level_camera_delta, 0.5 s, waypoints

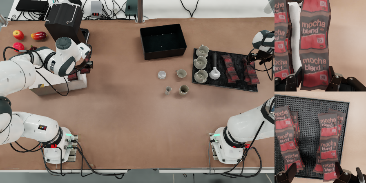R 768 1040 651, 0 100 -2, 100 -1 -5, 80. L -346 998 592, -2 98 20, 100 0 8, 56. Camera 1187, -1 92 40, 100 1 0

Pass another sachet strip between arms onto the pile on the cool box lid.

R533509510501497500501 L474493494501493500460
